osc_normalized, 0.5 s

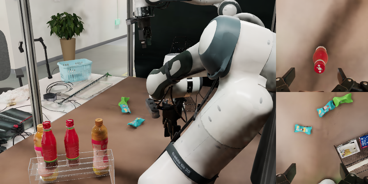R 503 -430 456, -14 -1 -99, 7 -100 0, 87. L 150 163 211, 1 0 -100, 58 -81 1, 87. Camera -147 1107 777, 39 -85 -34, -91 -42 0

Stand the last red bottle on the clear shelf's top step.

[0.000, 0.000, 0.000, 0.000, 0.000, 0.000, -0.99, -0.003, 0.000, -0.006, -0.002, 0.003, 0.000, -1.00]
